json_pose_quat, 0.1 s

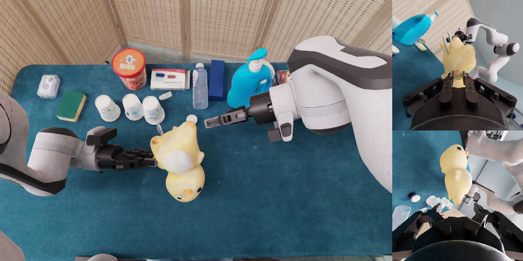R 415 -43 257, -14 90 -42, -49 31 81, 85. L 330 120 153, -6 -98 17, -60 18 78, 23. Camera 144 -11 859, 38 2 -93, 6 -100 1
{"right": {"position": [0.415, -0.043, 0.257], "rotation": [0.082, -0.253, 0.804, 0.532], "gripper": 0.085}, "left": {"position": [0.330, 0.120, 0.153], "rotation": [0.733, 0.601, -0.227, 0.223], "gripper": 0.023}}

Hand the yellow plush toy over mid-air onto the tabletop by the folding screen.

{"right": {"position": [0.410, -0.018, 0.242], "rotation": [0.088, -0.253, 0.803, 0.532]}, "left": {"gripper": 0.000}}
